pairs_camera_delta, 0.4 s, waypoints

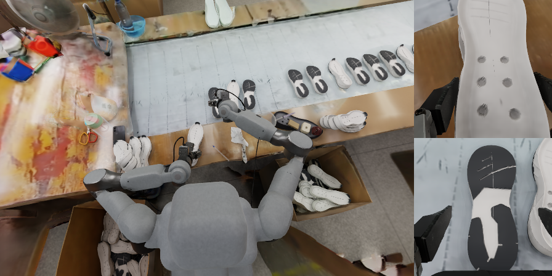R 69 -237 1218, -9 -31 95, 99 -14 5, 90. L -85 62 1095, 10 -25 96, 99 13 -7, 74. Camera 1119, 0 -37 -93

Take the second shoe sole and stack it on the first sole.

R: position x=+0 y=-3 z=-1 rotation rx=+0.2 ry=-0.2 rz=+0.3 grip=+1 | L: position x=-3 y=+0 z=+1 rotation rx=-0.2 ry=-0.4 rz=-0.2 grip=-22
